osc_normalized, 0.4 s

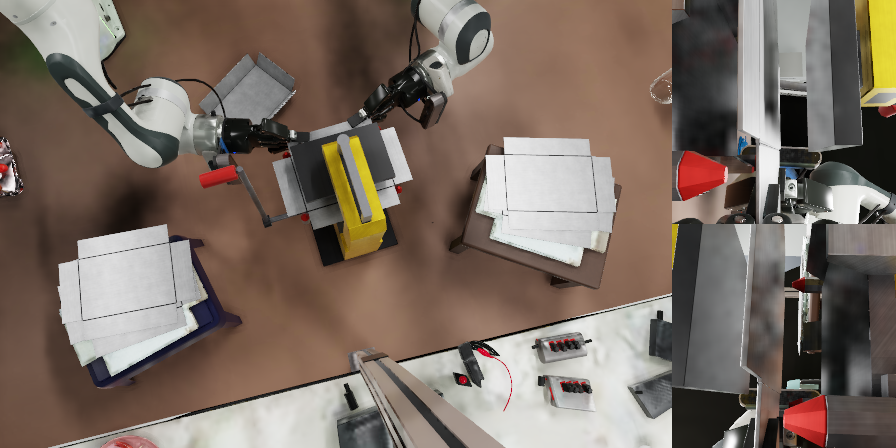R 491 -25 196, 27 96 3, 3 2 -100, 3. L 479 89 196, 37 -93 0, -2 0 100, 3. Camera 872 -43 1078, -20 5 -98, 23 97 0

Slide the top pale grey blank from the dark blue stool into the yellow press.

[0.000, 0.002, -0.018, 0.000, 0.000, 0.000, 1.00, -0.001, 0.003, -0.015, 0.000, 0.000, 0.000, 1.00]
